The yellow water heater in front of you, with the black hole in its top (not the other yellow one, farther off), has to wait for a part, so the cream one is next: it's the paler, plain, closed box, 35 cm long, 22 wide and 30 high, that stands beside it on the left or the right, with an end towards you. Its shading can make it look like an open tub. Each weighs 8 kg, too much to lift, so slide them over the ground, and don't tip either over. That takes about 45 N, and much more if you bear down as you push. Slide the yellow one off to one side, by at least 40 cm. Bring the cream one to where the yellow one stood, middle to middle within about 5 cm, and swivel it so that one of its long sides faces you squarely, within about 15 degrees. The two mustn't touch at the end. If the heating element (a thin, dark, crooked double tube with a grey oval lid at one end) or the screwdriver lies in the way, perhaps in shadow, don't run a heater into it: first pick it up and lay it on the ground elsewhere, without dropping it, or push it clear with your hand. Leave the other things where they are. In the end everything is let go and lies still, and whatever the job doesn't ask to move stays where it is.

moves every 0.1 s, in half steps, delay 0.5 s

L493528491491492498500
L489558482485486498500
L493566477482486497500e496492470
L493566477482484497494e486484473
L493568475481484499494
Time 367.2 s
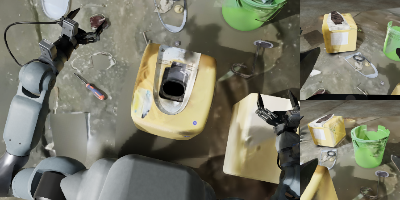C578 R603729308495526596600503504102e577737154 L453724375549524584587498450102e386740233

L495568474480486497500
L493564477482484497500e498494484
L491566477482484497500e488488487
L495568474481486499500
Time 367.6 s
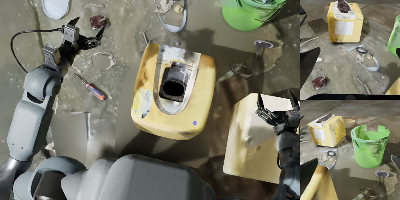C578 R603729308495526596600503504102e577737154 L450735373540532586591492460101e388741229

L493566477480484497494
L495566476482484495494e498498494
L494562479484484494500e484486501
L489570476481486499500
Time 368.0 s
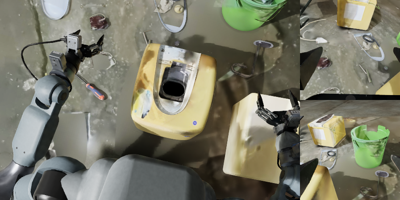C578 R603729308495526596600503504102e577737154 L447748368530543585595486473096e388741225

L490572478480484497500
L490566480482484497500e500502506
L492566479482484497494e487492514
L488570479481484499494
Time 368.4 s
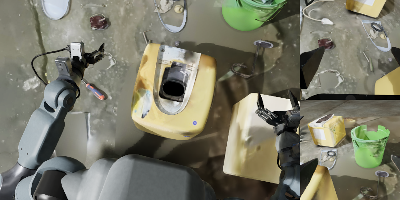C578 R603729308495526596600503504102e577737154 L445762364521553582597481487091e390742223

L491568477480484497500
L490566480482484497500e499500517
L490568480482484497500e486492523
L486568479481484499500
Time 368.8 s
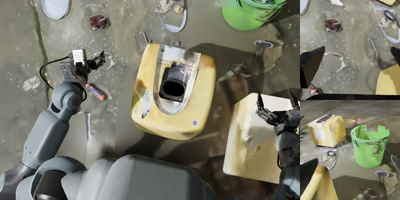C578 R603729308495526596600503504102e577737154 L443776359513563576598478502090e390742223

L490568480480484497494
L490568480482484497494e498500523
L491562482482484497500e485492529
L490540488490492501500
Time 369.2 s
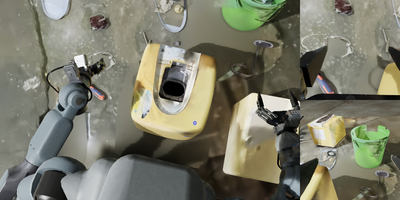C578 R603729308495526596600503504102e577737154 L440789355505573568596477517085e391743225

L494530493492494500500
L491532490491492498500
L495532491491492498500e493494519
L495528491494492500500e487490520
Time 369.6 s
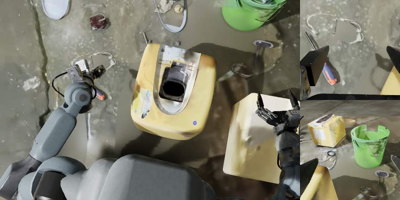C578 R603729308495526596600503504102e577737154 L438803350500581558593478531080e392744228

L495520495494496502500
L498518494494496500500
L496514499
L499516496498496499500e496496507
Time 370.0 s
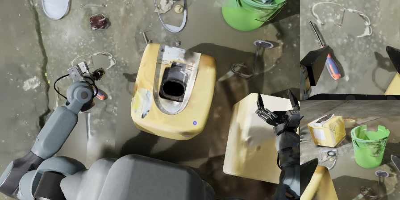C578 R603729308495526596600503504102e577737154 L437810348497585552590480538080e392745231

L498516494496496499500e495496510
L496512495496498499500
L496506499
hold
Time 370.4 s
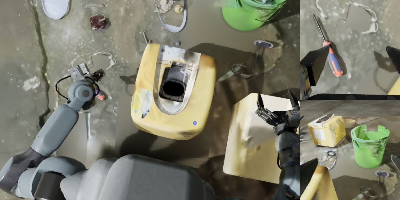C578 R603729308495526596600503504102e577737154 L436814347495587549589482542080e391744234

hold
hold
hold
hold
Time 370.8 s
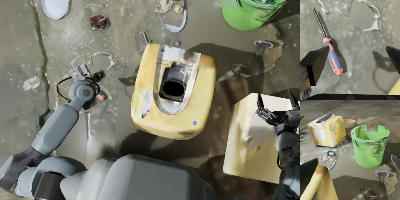C578 R603729308495526596600503504102e577737154 L436816346495588547588482544080e391744235

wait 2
L497528488492490500493
L495556476484480501493
L503550480485482500495
L501550481485482500494
L496560478484478501495
L498552480485484500500
L498552480485482500495
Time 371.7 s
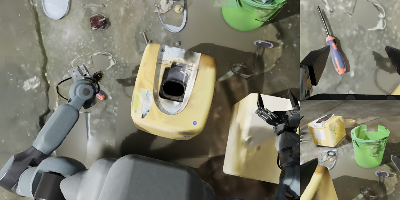C578 R603729308495526596600503504102e577737154 L434820344492590543586484549076e393745235

L496560478482478501500
L501550481485484500500
L497550490492488500500
L493560491492488500500
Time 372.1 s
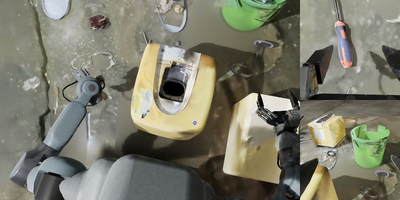C578 R603729308495526596600503504102e577737154 L434831340487594531578491562069e401751238

L493568496494494500493
L489566505498498501493
L489552505499500502492
L495540504498500501495
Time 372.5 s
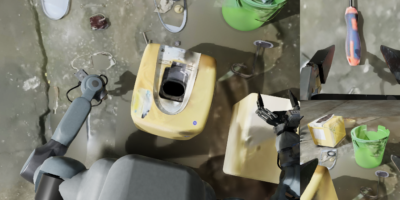C578 R603729308495526596600503504102e577737154 L433841336483597520570498571065e407754241

L501520504500500500460
L502506499500500500460
L504500501500500500460
L504500501500500500471
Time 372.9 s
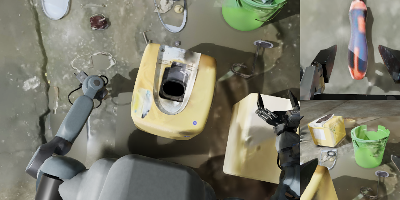C578 R603729308495526596600503504102e577737154 L431854336483597516567500574059e410756243

L504500499500500500470
L504500499500500500470
L498478501
L491454498
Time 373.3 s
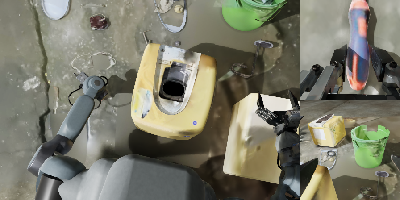C578 R603729308495526596600503504102e577737154 L430857336483597516567500574031e411756244

L487440504
L487438506
L495464505
L500486506
hold
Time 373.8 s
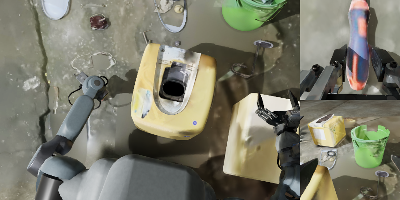C578 R603729308495526596600503504102e577737154 L429855335482597515567501574031e411756244

hold
hold
hold
hold
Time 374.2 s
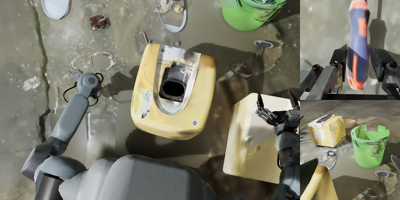C578 R603729308495526596600503504102e577737154 L427846336482597516567500574031e407754242

hold
L470498496
L440498494
L419498494
L445500495
L443502491
L435502492
L417500493
L444500493
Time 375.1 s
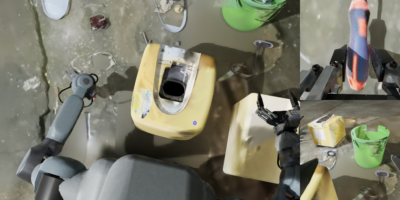C578 R603729308495526596600503504102e577737154 L422846335483597516568500574031e404753241

L444500493
L438500493
L416498491
L442500494e466472499
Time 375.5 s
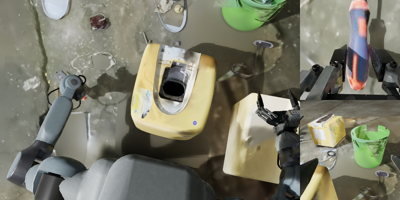C578 R603729308495526596600503504102e577737154 L408846334483597516568500573031e397749238

L443502491e466470504
L433500492
L419502488
L441500492
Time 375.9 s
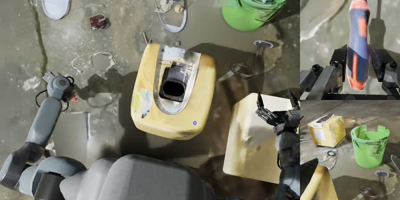C578 R603729308495526596600503504102e577737154 L397846333483597516568499573031e392744237

L441500492
L435500492e465462508
L416498491e460454512
L439500490
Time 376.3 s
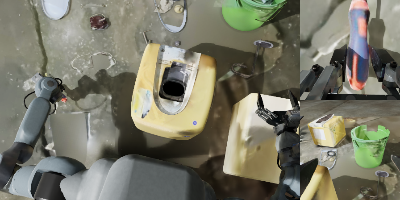C578 R603729308495526596600503504102e577737154 L387846332483597516568499573031e386739237

L444504487
L435502492
L414498491e473460516
L438498493e476464517
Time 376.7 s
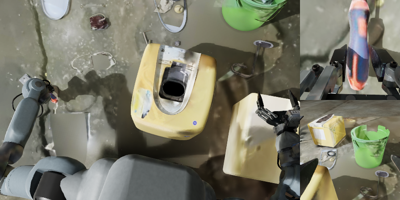C578 R603729308495526596600503504102e577737154 L373845331483597517568499574031e380733237

L438500489
L437502489
L418498488
L440498492e485472519
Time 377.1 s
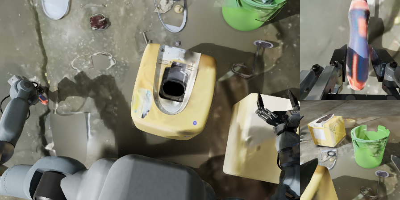C578 R603729308495526596600503504102e577737154 L361846330484597516568499573031e376728238

L450516493e493484525
L457528496
L458530491
L467526493
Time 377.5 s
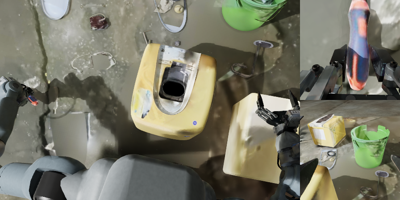C578 R603729308495526596600503504102e577737154 L349845328484597516568499573031e373723241

L500500500500500500490
L500500500
L508494500
L501492504
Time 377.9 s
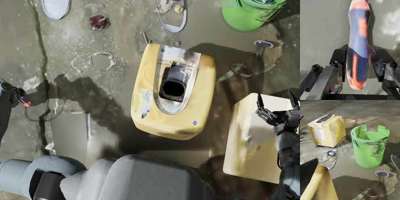C578 R603729308495526596600503504102e577737154 L341848328483597516568499573031e372721245

L501494504
L497496503
L497498503
L497498503
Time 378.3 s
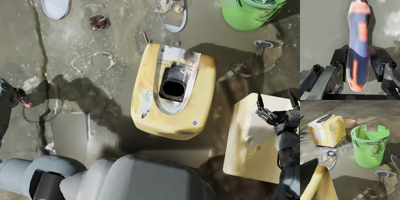C578 R603729308495526596600503504102e577737154 L340849328484597516568499573030e373722246

L496498501
L496498501
L520478484
L544458466
L561468458500498500490
L565486457499494498490e480464466
L563496453499492496490e487474470
L537496471
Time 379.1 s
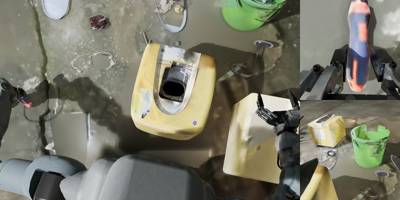C578 R603729308495526596600503504102e577737154 L341848327484597516568499573030e372721244

L539500470499496498490
L549502461500490500490
L562508449499488498490
L548506465499492496490
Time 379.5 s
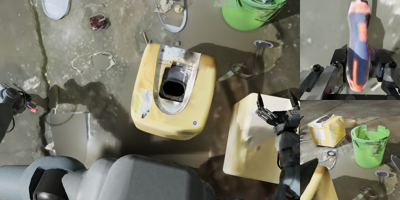C578 R603729308495526596600503504102e577737154 L350843320484597516565499576030e368714237

L543504469499492498490
L548502463500490500490
L564506448499490496490
L546504464499492496490
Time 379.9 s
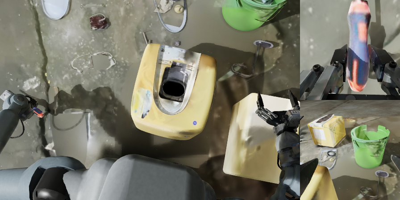C578 R603729308495526596600503504102e577737154 L360843312482597514560499580030e367712232

L543502467499492498490
L548502463499490498490
L563506451499490496490e517520458
L544504465499492498490e515518466
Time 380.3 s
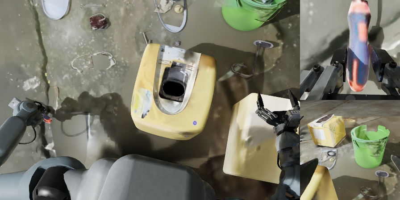C578 R603729308495526596600503504102e577737154 L369844304482598512554499584030e368713227

L544504466499492498490
L548502463500490500490
L560506449499488498490
L546506464499492498490
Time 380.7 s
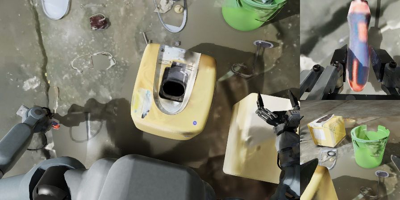C578 R603729308495526596600503504102e577737154 L379845296483598510548499587030e369714221

L544506465499492498490
L549504461499490498490
L560508449497490497490
L544506465499492498490
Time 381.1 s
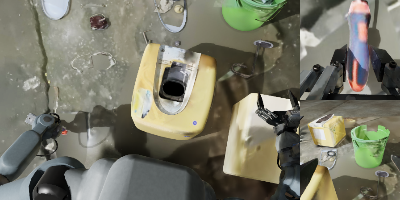C578 R603729308495526596600503504102e577737154 L388845288482598509542499591030e372717215

L531518477499494498490
L522526481
L520530482500496500490
L513524488e519520488
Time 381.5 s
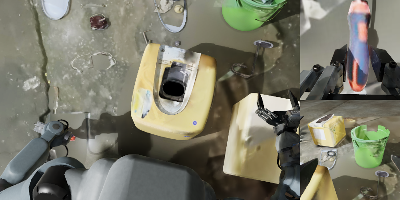C578 R603729308495526596600503504102e577737154 L397846280483598507535499594030e375720210

L507522494
L502520499
L500518500
L500516500
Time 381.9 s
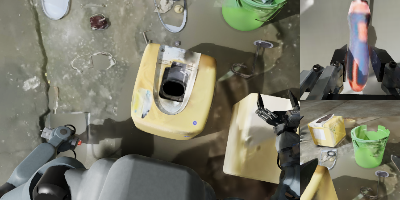C578 R603729308495526596600503504102e577737154 L404850275484598506532499595030e378723207

L500516500
L500516500
L499514498
L499508498
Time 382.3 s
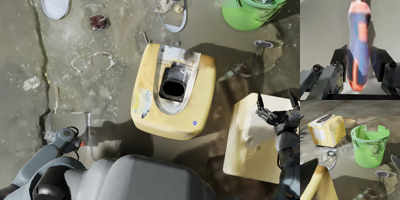C578 R603729308495526596600503504102e577737154 L405854274483598506531499595030e381726206

L500504500
hold
hold
hold
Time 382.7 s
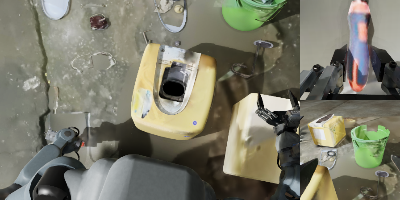C578 R603729308495526596600503504102e577737154 L405856274483598506531499595030e382728207

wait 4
L500500500500500500520
L500500500500500500520
L500500500500500500518
L500500500500500500506
hold
hold
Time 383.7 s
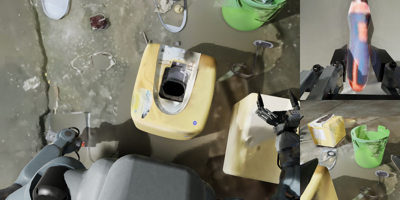C578 R603729308495526596600503504102e577737154 L405857274483598506531499595030e382728207

hold
hold
R489520520492492509487 L504484499500500500507
R476540540485484519487 L506466498500500500507
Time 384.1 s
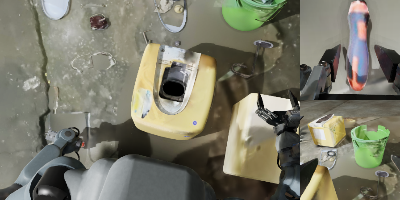C578 R603729308495526596600503504102e578738154 L405857274483598506531499595049e382728207

R483532534487488514491e579474523 L504468499500500500505
R485528529489490512485e579460513 L506454500
R481538528485488515487 L508436500
R483540534486486516491 L511424503
R491524526492492509500e560464520 L509450504
R489528528491490511487e571450523 L502452514505506503500
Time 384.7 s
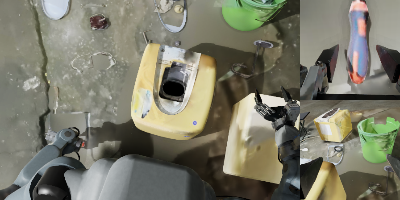C578 R600733312487531594599511510090e585737158 L406854274483598506531500595054e381726206

R478546531482484518487 L492440523510512505500
R485542534484488515491 L493442527510514505500
R485534535487488514485e567454552 L490448530510516507492e485470498
R480538539486486516486e575438560 L484444538513520511492e485468500
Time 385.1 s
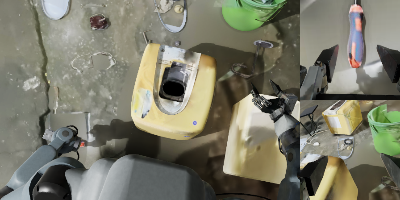C578 R596739318477537590596521516077e597733163 L407843273483598506531500595055e378721205

R489544534483488513491 L487448535513518511494
R485542534485488515485 L488448537513518511493
R482538538486486516487e538480574 L485444542515520510494
R484536538486486516491e534480576 L485446542515520508500
